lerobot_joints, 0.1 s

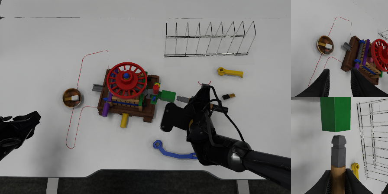R joints 46 91 -38 -78 38 35, 310 -139 122, 73 -3 -68, 67 -19 72, 16. L joints 25 40 -24 -49 48 23, 221 280 212, 74 -24 -63, 20 -81 55, 26. Camera -7 -10 853, 42 1 -91, 2 -100 -1
{"right_j1.pos": 46.5, "right_j2.pos": 91.4, "right_j3.pos": -38.2, "right_j4.pos": -77.5, "right_j5.pos": 37.7, "right_j6.pos": 35.2, "right_grip.pos": 16, "left_j1.pos": 24.8, "left_j2.pos": 39.9, "left_j3.pos": -24.1, "left_j4.pos": -48.8, "left_j5.pos": 47.6, "left_j6.pos": 22.9, "left_grip.pos": 25}

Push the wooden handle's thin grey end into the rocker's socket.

{"right_j1.pos": 47.1, "right_j2.pos": 93.1, "right_j3.pos": -40.1, "right_j4.pos": -74.3, "right_j5.pos": 38.7, "right_j6.pos": 32.7, "right_grip.pos": 0, "left_j1.pos": 24.8, "left_j2.pos": 39.9, "left_j3.pos": -24.1, "left_j4.pos": -48.8, "left_j5.pos": 47.6, "left_j6.pos": 22.9, "left_grip.pos": 25}
